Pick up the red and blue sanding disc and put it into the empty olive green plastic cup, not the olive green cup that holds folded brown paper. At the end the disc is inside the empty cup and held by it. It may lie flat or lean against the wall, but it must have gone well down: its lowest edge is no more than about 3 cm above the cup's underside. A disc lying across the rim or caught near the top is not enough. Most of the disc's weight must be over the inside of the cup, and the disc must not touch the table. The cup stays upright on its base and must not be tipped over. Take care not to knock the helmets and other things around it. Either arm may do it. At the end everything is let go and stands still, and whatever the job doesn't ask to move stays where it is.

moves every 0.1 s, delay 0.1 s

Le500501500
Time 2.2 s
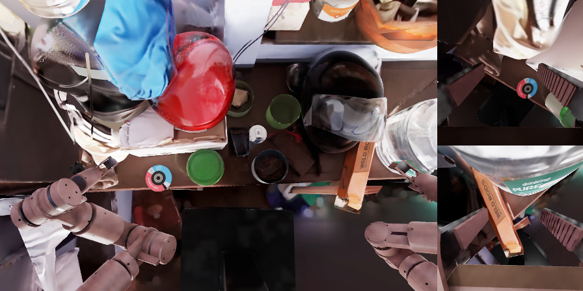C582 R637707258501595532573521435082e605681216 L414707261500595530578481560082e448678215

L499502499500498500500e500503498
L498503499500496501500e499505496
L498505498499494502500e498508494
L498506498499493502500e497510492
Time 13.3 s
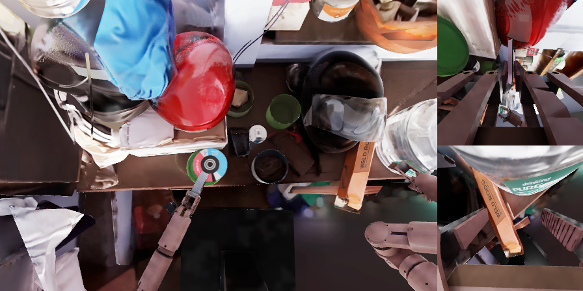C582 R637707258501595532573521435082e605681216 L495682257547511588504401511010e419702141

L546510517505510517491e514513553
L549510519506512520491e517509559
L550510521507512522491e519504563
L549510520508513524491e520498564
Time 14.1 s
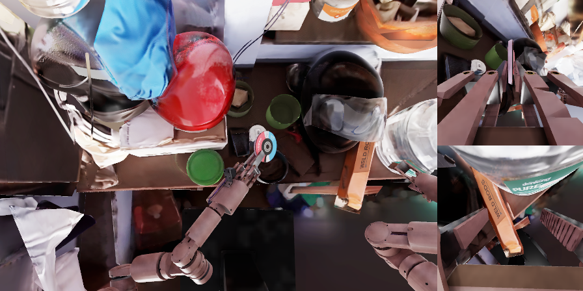C582 R637707258501595532573521435082e605681216 L533694274559537572570432477010e434699191

L523496523509512528491e522468554
L515494521509511527491e521465548
L511489520508511525491e519463542
L506489516506509522491e517464534
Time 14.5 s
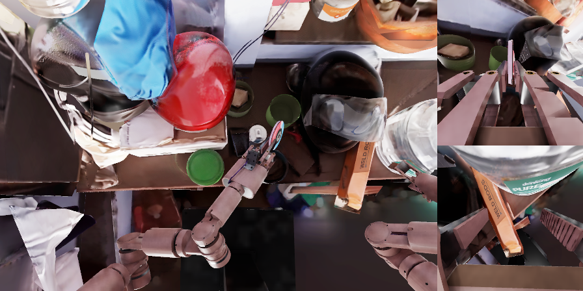C582 R637707258501595532573521435082e605681216 L540694282554550567584465459010e442688210

L503487514506508520491e515466528
L501487511505507517491e513469522
L500488508503505514491e511474517
L499491505502504510491e508481511
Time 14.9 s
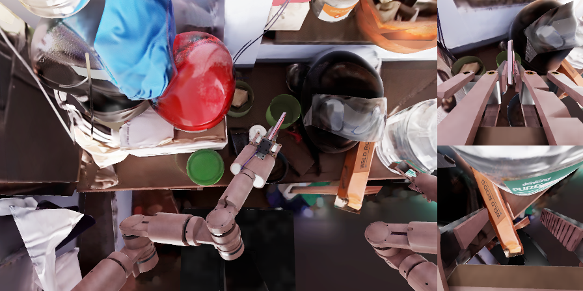C582 R637707258501595532573521435082e605681216 L540690287545560566585494447010e448675221

L500492504502502505491e503489507
L500497502e501496503
hold
hold
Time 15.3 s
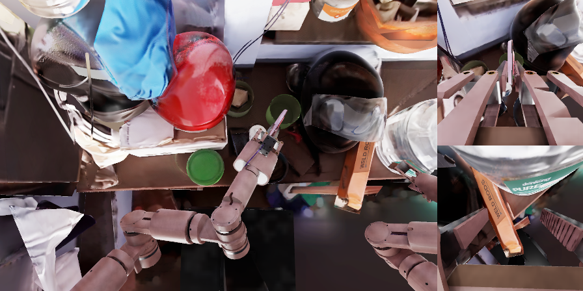C582 R637707258501595532573521435082e605681216 L540687289543562566584501445010e450670224

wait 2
L503502504
L507503508
L508503511
L508504511
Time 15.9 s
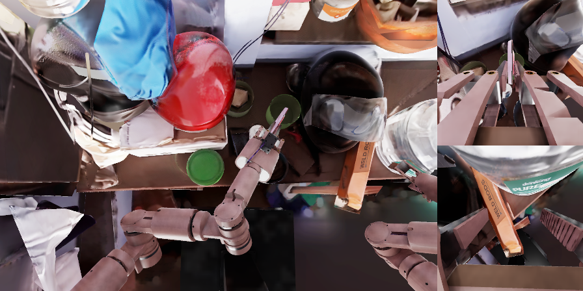C582 R637707258501595532573521435082e605681216 L542689292542562566584501445010e451669224

L508504510
L505502505
L504503505
L506506508
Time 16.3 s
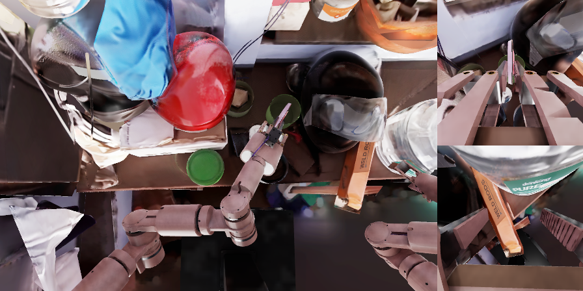C582 R637707258501595532573521435082e605681216 L544690295542562566584501445010e453667224

L507507510
L508506510
L508506509
L505506507
